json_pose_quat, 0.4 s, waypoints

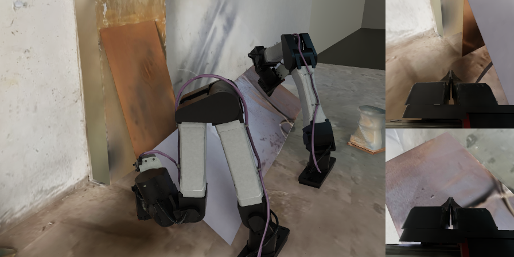R 347 -666 94, -10 -75 -65, -75 48 -45, 0. L 339 249 45, 84 -50 -19, -51 -86 0, 0. Camera -260 922 631, 50 -78 -39, -84 -54 -1
{"right": {"position": [0.347, -0.666, 0.094], "rotation": [0.211, 0.360, -0.835, 0.358], "gripper": 0.000}, "left": {"position": [0.339, 0.249, 0.045], "rotation": [0.169, 0.745, -0.206, 0.612], "gripper": 0.000}}

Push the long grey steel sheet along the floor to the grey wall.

{"right": {"position": [0.375, -0.655, 0.081], "rotation": [0.164, 0.390, -0.834, 0.354]}, "left": {"position": [0.328, 0.214, 0.047], "rotation": [0.208, 0.724, -0.253, 0.607]}}
